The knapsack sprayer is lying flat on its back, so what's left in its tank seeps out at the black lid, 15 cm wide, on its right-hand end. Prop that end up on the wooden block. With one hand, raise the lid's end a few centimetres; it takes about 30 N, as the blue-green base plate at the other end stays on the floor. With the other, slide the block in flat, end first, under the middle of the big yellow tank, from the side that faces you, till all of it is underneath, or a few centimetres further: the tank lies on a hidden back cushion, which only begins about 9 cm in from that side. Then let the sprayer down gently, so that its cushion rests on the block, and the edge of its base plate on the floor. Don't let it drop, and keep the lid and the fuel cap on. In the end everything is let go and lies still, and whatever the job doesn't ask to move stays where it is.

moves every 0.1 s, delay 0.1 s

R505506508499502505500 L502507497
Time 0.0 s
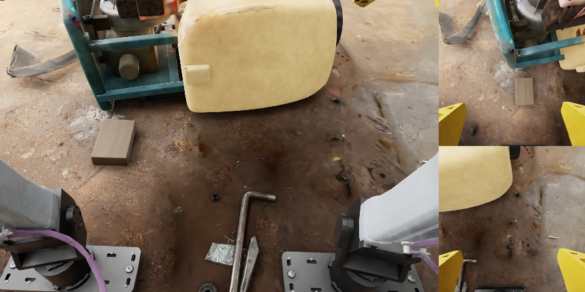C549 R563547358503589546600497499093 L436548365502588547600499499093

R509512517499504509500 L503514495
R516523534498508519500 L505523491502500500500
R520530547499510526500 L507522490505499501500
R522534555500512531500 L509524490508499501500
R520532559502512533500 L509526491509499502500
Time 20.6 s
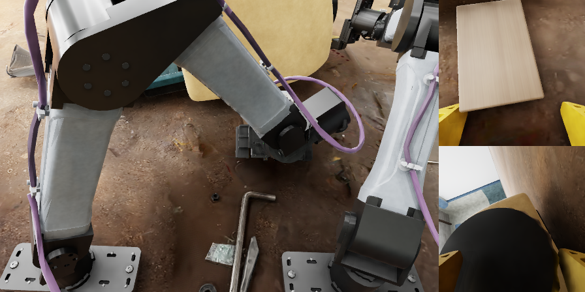C549 R567591442432516572487594467094 L528622361503573568600498498092

R496476506514500495500 L494489490509496499500
R496476506514500495500 L493490491508496499500
R496476506514500495500 L493490494507496499500
R496476506514500495500 L494489495510496499489
R496476506514500495500 L494489494512496499489
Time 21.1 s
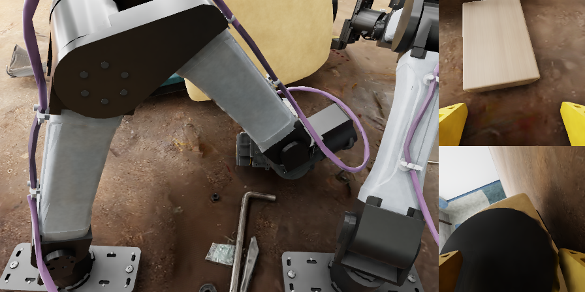C549 R567591442432516572487594467094 L528621357501569572600500499090

R496476506514500495500 L494490494511496499493
R496476506514500495500 L493491497512496499483
R496476506514500495500 L493492500513496498483
R496476506514500495500 L491494501514496499474
R497476506514500495500 L492496501515496499482
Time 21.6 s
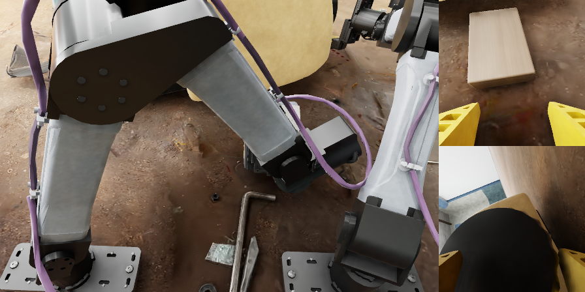C549 R567591442432516572487594467094 L528619356501561579600499499061

R496476506514500495500 L493496502513497500483
R496476506514500495500 L493498501512497500491
R496476506514500495500 L493497501509497501495
R496476506514500495500 L493497500507498501500
R496476506514500495500 L493497499505498502500
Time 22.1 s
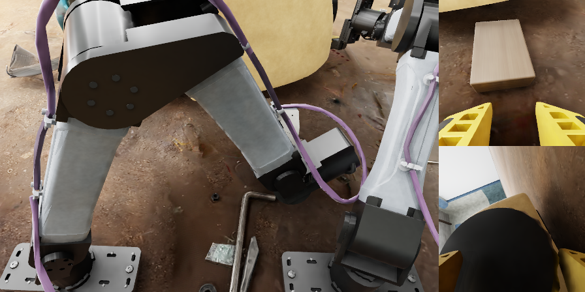C549 R567591442432516572487594467094 L528619356501552585600497501040

R496476506514500495500 L493498499504499502500
R496476506514500495500 L492499498503499503500
R496476506514500495500 L493499498503499502500
R496476506514500495500 L496499499
R496476506514500495500 L498498500
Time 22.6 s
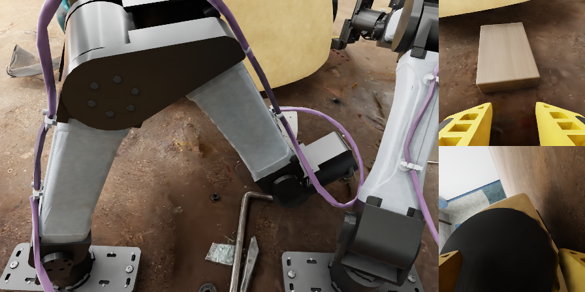C549 R567591442432516572487594467094 L527619356499549587600498502040

R496476506514500495500
R496476506514500495500
R496476506514500495500
R496476506514500495500
R496476506514500495500
R495473506516500494500 L499499508502499499500
R494469507519500493500 L497499516504497499500
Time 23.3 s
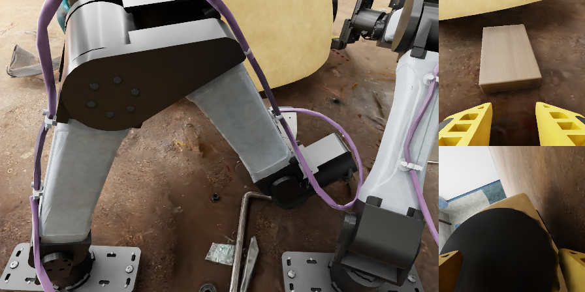C549 R567591442432516572487594467094 L526618356499548588600498502040

R494466507521499493500 L497499524506496499500
R493464507522499492500 L497501529508496500500
R494466506521499493500 L497501533508497501500
R495469506519500493500 L499498534508499501500
R495470505518500494500 L500496536507500500500
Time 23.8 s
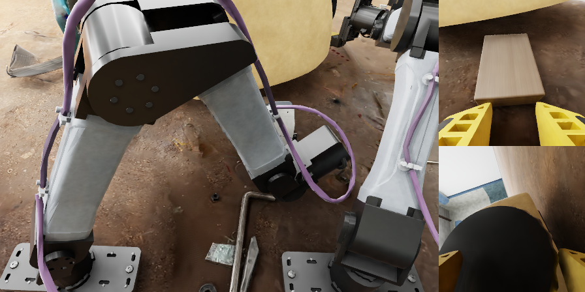C549 R566589442432514572489595472094 L526619363497542591600498504040

R496472505517500494500 L500495537507501499500
R496472505516500494500 L504496538507502498500
R496473505516500494500 L509497539506504497500
R496473505516500494500 L511497539506505496500
R496473505516500494500 L513494541507505495500
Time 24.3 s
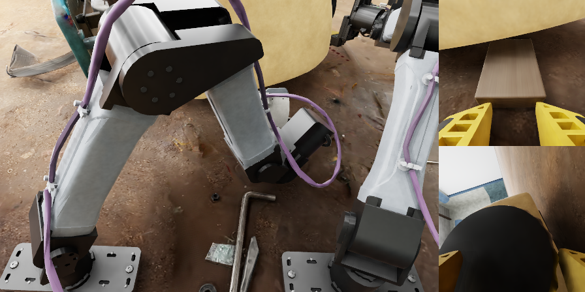C549 R566588443432513572490596473094 L525619375496534594600499505040

R496473505516500495500 L513491540507504495500
R496473505516500495500 L512490537507504495500
R496473505516500494500 L511490531506504495500
R497473505516500494500 L510491527505504495500
R497473505516500495500 L509492524504503495500
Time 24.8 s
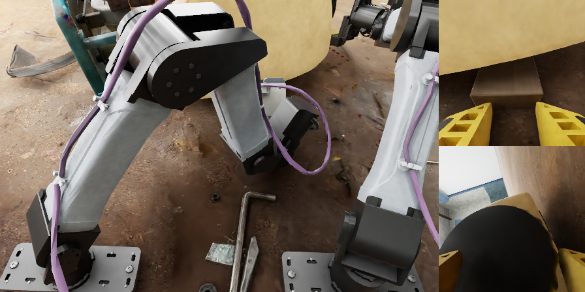C549 R566588443432513572490596473094 L525619386496528596600499505040

R497473505516500495500 L509493520503503496500
R496473505516500495500 L507494514502503497500
R497473505516500495500 L506495508501502498500
R497473505515500495500 L504497504
R497474504515500495500 L502497502500501498500
